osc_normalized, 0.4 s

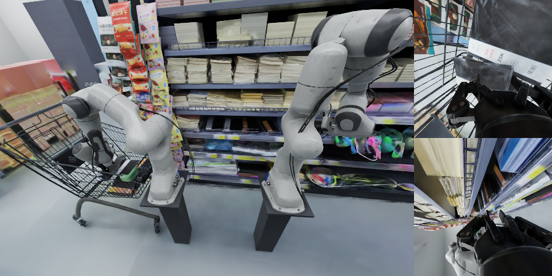R 322 -434 165, 62 70 -35, -23 -26 -94, 35. L 204 854 -151, 38 0 -92, -91 -20 -37, 87. Camera -526 -7 689, 80 11 -58, 10 -99 -6

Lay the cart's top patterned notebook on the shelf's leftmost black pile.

[0.000, 0.000, 0.000, 0.000, 0.000, 0.000, 0.20, -0.005, 0.003, -0.007, 0.000, 0.000, 0.000, -0.99]
